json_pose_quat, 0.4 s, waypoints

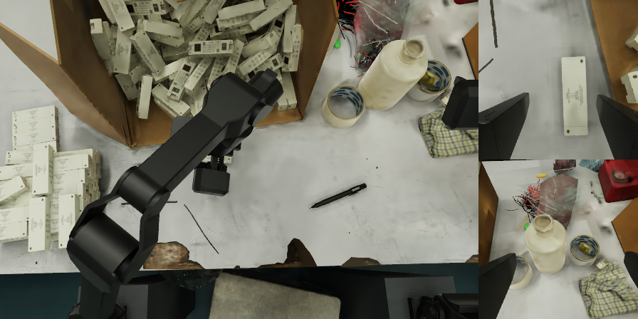R 350 -316 297, 79 -1 -62, -2 -100 -1, 86. L 321 114 80, 3 32 -95, 99 -12 -1, 56. Camera 113 55 769, 27 -1 -96, -3 -100 0
{"right": {"position": [0.350, -0.316, 0.297], "rotation": [0.001, -0.899, 0.010, -0.438], "gripper": 0.086}, "left": {"position": [0.321, 0.114, 0.080], "rotation": [0.113, -0.738, -0.655, -0.120], "gripper": 0.056}}

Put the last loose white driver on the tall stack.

{"right": {"rotation": [0.002, -0.899, 0.010, -0.439]}, "left": {"position": [0.338, 0.093, 0.060], "rotation": [0.117, -0.716, -0.681, -0.101]}}
